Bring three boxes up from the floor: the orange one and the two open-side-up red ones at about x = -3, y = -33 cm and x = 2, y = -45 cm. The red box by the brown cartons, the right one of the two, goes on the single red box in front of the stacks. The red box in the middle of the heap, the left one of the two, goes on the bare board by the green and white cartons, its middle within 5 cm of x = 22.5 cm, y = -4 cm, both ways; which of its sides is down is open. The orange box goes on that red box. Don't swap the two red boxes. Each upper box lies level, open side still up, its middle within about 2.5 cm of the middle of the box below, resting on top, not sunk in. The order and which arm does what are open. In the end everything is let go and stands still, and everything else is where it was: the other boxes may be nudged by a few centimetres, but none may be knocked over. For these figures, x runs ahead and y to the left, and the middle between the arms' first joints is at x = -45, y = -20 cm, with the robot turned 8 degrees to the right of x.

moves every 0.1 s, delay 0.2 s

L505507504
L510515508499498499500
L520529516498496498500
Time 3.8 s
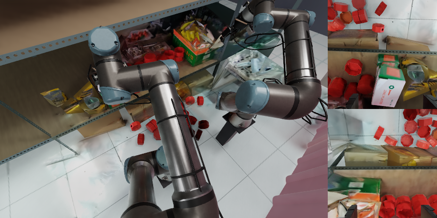C554 R595627478476588540415500447088 L440620379473586544416502445087

L528541523498494496500
L539556531497491495500
L546567537496489494500
L553575541495487493488
L556581544494486492488
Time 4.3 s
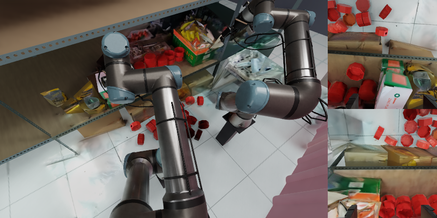C554 R595627478476588540415500447088 L448631385474588541420504441087

L558584546494485492480
L559586546494485492480
L560587546494484492483
L560587546494484492484
L560588546494484491483
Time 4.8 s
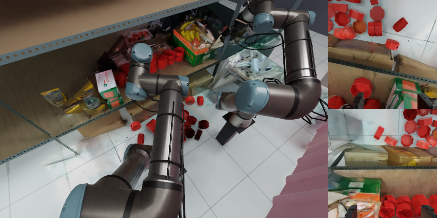C554 R595627478476588540415500447088 L465655399476592532430506429068

L559588546494485491485
L558589546493485491483
L557590545493485491485
L556591545493485491483
L554592545494485491485
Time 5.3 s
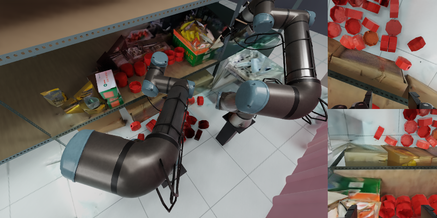C554 R595627478476588540415500447088 L482681413481596522443507418052

L553594544494485492484
L551595544494485492486
L549595544494484492492
L548596544494484491493
L546598544494484491500
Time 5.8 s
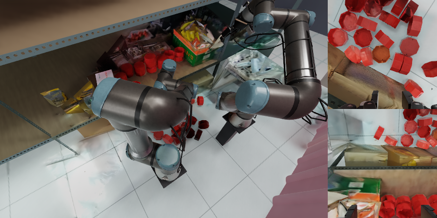C554 R595627478476588540415500447088 L498709426486598513457506410030

L544599543494485491500
L542600543494485491500
L540601542494485491500
L537603542494487492500
L535604541495488493500
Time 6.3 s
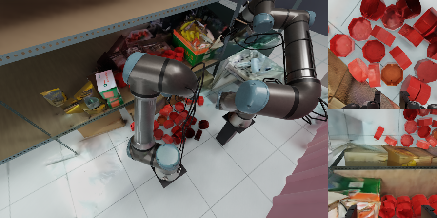C554 R595627478476588540415500447088 L512738439494600505472503404030

L531603540496491495500
L528602538498494497500
L524593534499496498500
L521584530
L516567523
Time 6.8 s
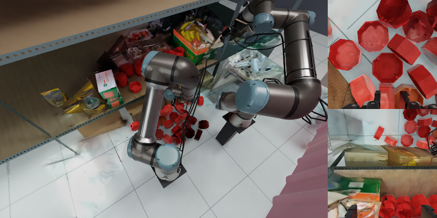C554 R595627478476588540415500447088 L521768451500600500482500402030

L512553518
L508535512
L505522507
L503512504
L502506502
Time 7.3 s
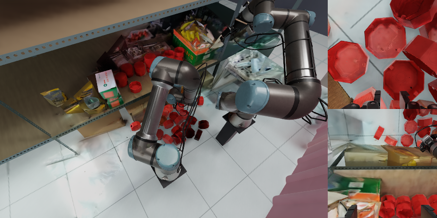C554 R595627478476588540415500447088 L525785457500600500483500401029

L501503501
hold
hold
hold
hold
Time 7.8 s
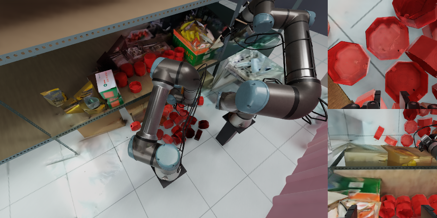C554 R595627478476588540415500447088 L526787458500600500483500401029

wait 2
L502508500500501500500
L504516501
L505532501500502500500
L506545501
L505554501
L504559501
L502554500
L501547500
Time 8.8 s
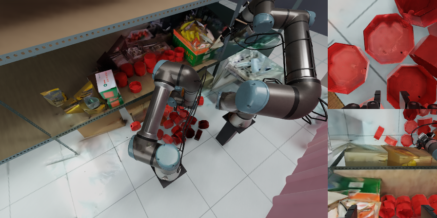C554 R595627478476588540415500447088 L527798458500600500482500402029

L500537500
L500529500
L500520500500501500470
L500514500500501500470
L500508500500501500470
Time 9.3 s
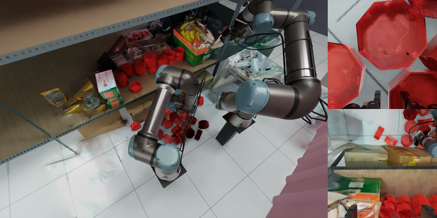C554 R595627478476588540415500447088 L528810458500600500481500402029

L500504500
L500502500500500500483
L500501500500500500494
L500493499500500500494
L500484499500500500494
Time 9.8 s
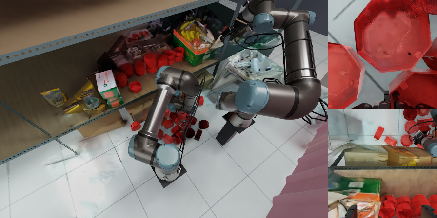C554 R595627478476588540415500447088 L528812458500600500481500402005

L500466499
L500449500
L500430500
L500416500
L504414494
L507416489
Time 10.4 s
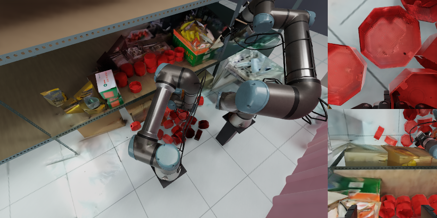C554 R595627478476588540415500447088 L528800458500600500481500402005

L509430485
L510444483
L508462487
L506476491
L503486495
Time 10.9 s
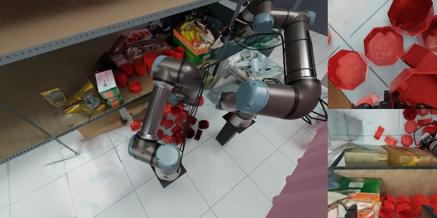C554 R595627478476588540415500447088 L530778454500600500481500402005

L502492497
L501495499
L500497499
hold
hold
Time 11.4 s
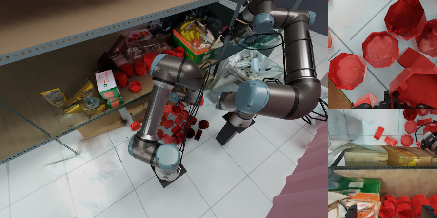C554 R595627478476588540415500447088 L531775453500600500481500402005

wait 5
R497509499499501500500 L496494497500501500494
R494517498499502500500 L492487494500502500494
R489534497497505500500 L484473486499506501494
R485548495496507499500 L478459481500510500494
R479565494494511499494 L470444473500517500494
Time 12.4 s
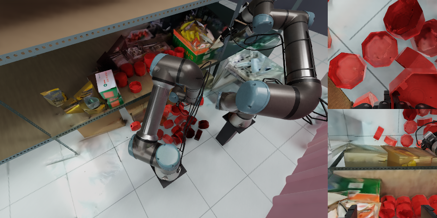C554 R595629478476589540414500448088 L530773452500600500480500402005

R474579492492514499494 L463433467500522500494
R471590491490516499485 L458424462500526500494
R469597490489518499485 L455418458500528500494
R468601490489518498480 L453415456500529500494
R467603490489519498482 L452414455500530500494
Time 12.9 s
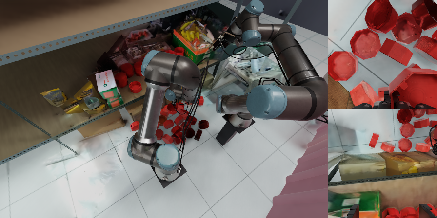C554 R588651476481592535408497460081 L520755444500600500460500408005

R467604490489519498479 L450414456500530500494
R467605491489519498482 L449414457500531500494
R468605491489519498478 L443417460500531500494
R469606491489519498481 L438419463500531500494
R469606492489519499478 L429426471500531500494
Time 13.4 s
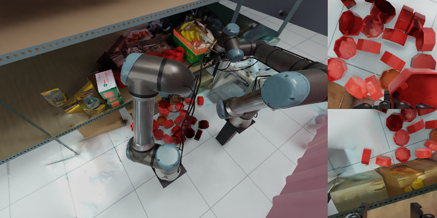C554 R578681474489596527402495479058 L505729431500600500434500425005

R470606493489519499481 L421432477500531500494
R470606494489519499482 L412445490500531500494
R471606494489519498486 L406456500500531500494
R472606495489519498491 L404473512500527500494
R472607496489519498494 L405485520500524500494
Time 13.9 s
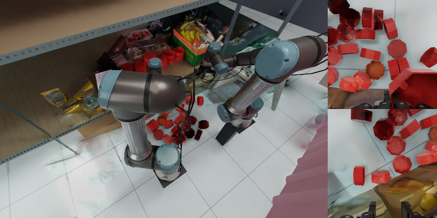C554 R569713473495598517400495499036 L482709425500600500414500450005

R473607497489519498500 L415497524500516500494
R473606500489519498500 L424504525500511500494
R473607501490518499500 L441506522500506500494
R474607502490517499500 L454507518
R475605503493512499500 L470505512
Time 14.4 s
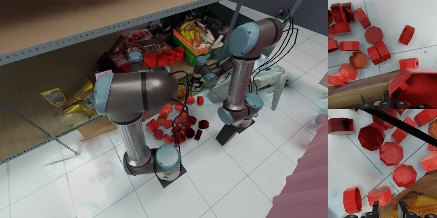C554 R560744472499600506402498519030 L456706432500600500405500468005

R476602504495509499500 L482504507
R479592504497505500500 L490502503
R481582504498503500500 L495501501
R485565503 L498501500
R489550502
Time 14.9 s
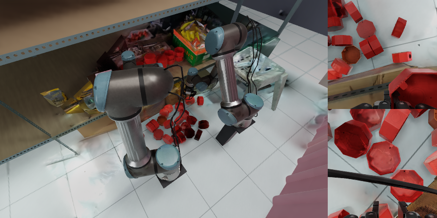C554 R553774474500600500405500530030 L449707435500600500405500469005

R493533502
R495520501
R497511501
R498506500
R499503500
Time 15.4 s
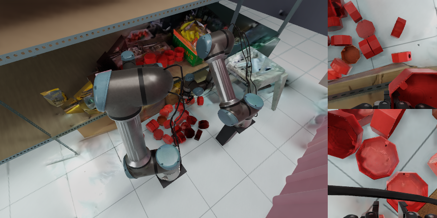C554 R551786474500600499405500531030 L449707435500600500405500469005

hold
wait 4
R500508501 L498507503
R500517502 L495515506
R500533503 L492524510
R500547504 L489531514
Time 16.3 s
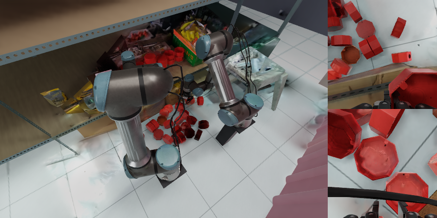C554 R551788474500600500405500531030 L449708435500600500405500469005

R500556503 L487529516
R500561503 L486525517
R500556502 L486519517
R501549501 L486513516
R501538500 L489511513
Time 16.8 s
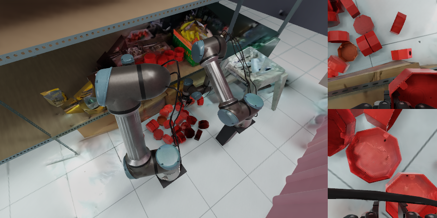C554 R550802475500600500405500531030 L445716439500600500405500469005

R501530500 L491511510
R501521500500500500470 L494509506499500500524
R501514500500500500470 L496507503499500500524
R501508500500500500470 L497506501499500500524
R501504500 L498504500499500500524
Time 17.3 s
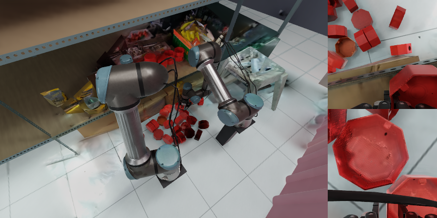C554 R550812475500600500405500531030 L443719443500600500405500469006

R501502501500500500480 L498494501500500500514
R500501501500500500494 L498485501
R501492500500500500495 L499471500
R501484500500500500495 L499458500
R501466499500500500495 L499449500
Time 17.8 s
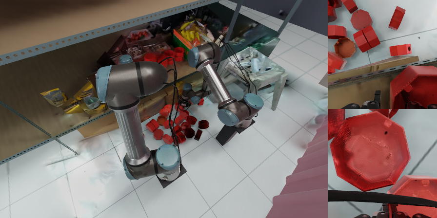C554 R550813475500600500405500531005 L443718443501600499405500469029

R501450499 L499444500
R502431498 L499449500
R503417497 L500455500
R506415492 L500468500
R509417487 L500479500
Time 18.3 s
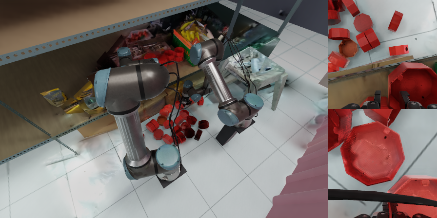C554 R550800475500600500405500531005 L443704443500600499405500469029

R511431484 L500488501
R511445483 L500493501
R509463487 L500496501
R506477491
R504487494
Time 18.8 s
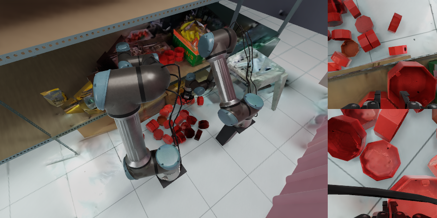C554 R553779471500600500405500531005 L443698443500600500405500469029

R502493497
R501497498 L500502500
L500502500
L500502500
R500502501 L500502499
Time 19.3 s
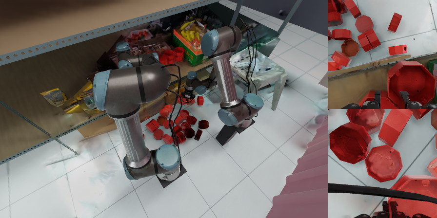C554 R554775470500600500405500531005 L442698443500600500405500469029

R500502501 L500502499
R500502501 L500502499
R500502501
R499501501
hold
hold
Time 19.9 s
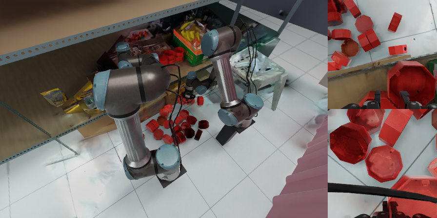C554 R554776470500600500405500531005 L443699443500600500405500469029

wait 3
L500509499
L500519498
L500535497
L500549496
L500551497
L500549497
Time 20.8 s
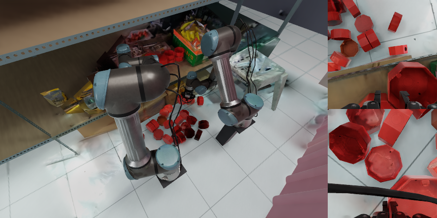C554 R554776470500600500405500531005 L443704442500600500405500469029

L500541498
L500534499
L500524499500500500470
L500516499500500500470
L500509499500500500470
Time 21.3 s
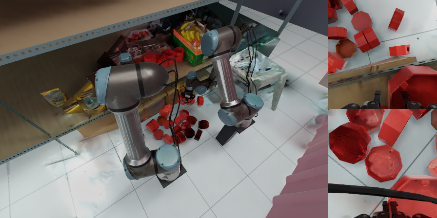C554 R554776470500600500405500531005 L443717442500600500405500469029

L500505500
L500502500500500500483
L500501500500500500494
L498499502500500500494
L497497503500500500494
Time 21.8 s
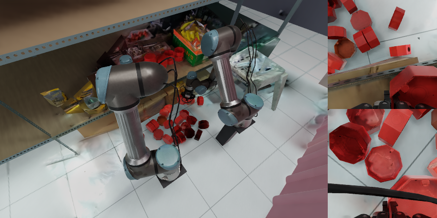C554 R554776470500600500405500531005 L443719442500600500405500469005

L494497505501500501494
L492497507503499502494
L492500507506499503494
L493502506509498504494
L496505504509498505494
L498505502509498505495
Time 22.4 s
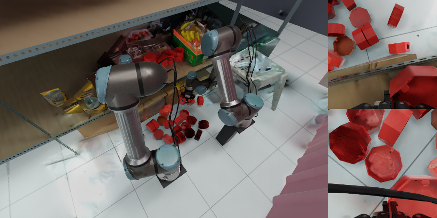C554 R554776470500600500405500531005 L441719443499600503405500468005

L499503501507499504516
L500503501505499502516
L500501500503500501516
L501500500501500501516
L501491500501500500507
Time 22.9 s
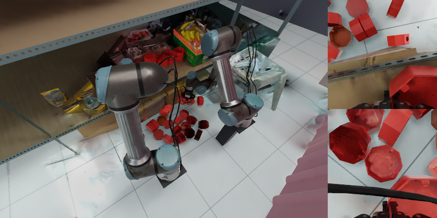C554 R554776470500600500405500531005 L440721443495599510406499467014

L501483500
L502468500498500499500
L502456499496501498500
L502447499494501497500
L502441499491502496500
